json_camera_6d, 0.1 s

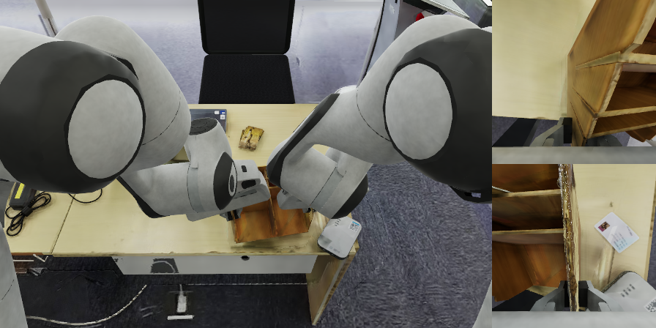R 161 111 851, -20 57 80, 96 -3 27, 5. L -33 125 833, 20 70 69, 96 -28 1, 7. Camera 807, 1 -65 -76
{"right": {"position": [0.161, 0.111, 0.851], "rotation": [-0.180, -0.824, 0.538, 0.962, -0.033, 0.271], "gripper": 0.005}, "left": {"position": [-0.033, 0.125, 0.833], "rotation": [-0.193, -0.658, 0.727, 0.961, -0.275, 0.006], "gripper": 0.007}}

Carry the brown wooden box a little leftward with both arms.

{"right": {"position": [0.119, 0.113, 0.836], "rotation": [-0.130, -0.822, 0.555, 0.973, 0.002, 0.231], "gripper": 0.000}, "left": {"position": [-0.079, 0.121, 0.825], "rotation": [-0.136, -0.657, 0.742, 0.974, -0.226, -0.021], "gripper": 0.002}}
